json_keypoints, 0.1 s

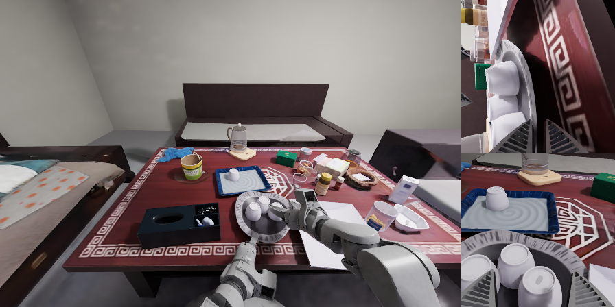R 500 -186 112, 82 17 -55, 21 -98 1, 82. L 404 -80 32, 82 -38 -42, -38 18 -91, 11. Base. Camera 36 24 624, 87 0 -50, 1 -100 1
{"right": {"points": [401.7, -207.4, 177.7, 488.8, -136.6, 111.3, 510.5, -236.3, 111.8]}, "left": {"points": [305.6, -34.3, 83.1, 398.1, -77.5, 18.2, 410.0, -83.1, 46.2]}, "base": [0.0, 0.0, 0.000]}

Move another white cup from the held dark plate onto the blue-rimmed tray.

{"right": {"points": [380.6, -220.6, 175.4, 467.3, -149.3, 108.5, 489.1, -250.4, 109.0]}, "left": {"points": [305.4, -34.2, 82.8, 399.0, -77.9, 20.2, 408.9, -82.6, 43.8]}, "base": [-0.1, 0.0, 0.000]}
